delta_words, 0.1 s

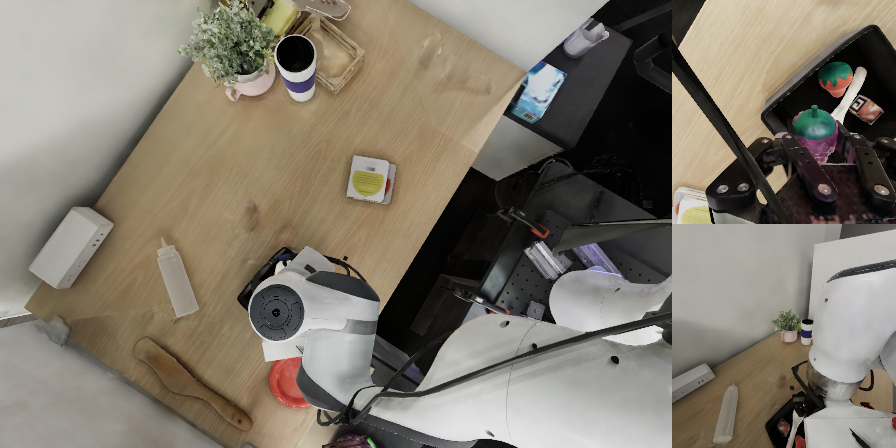R -77 801 -73, -1 100 -1, -99 -1 -14, 42. Camera 902, 0 100 8, 100 0 0

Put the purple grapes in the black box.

R left 2 down 39 near 1 tipaway 0 close 40
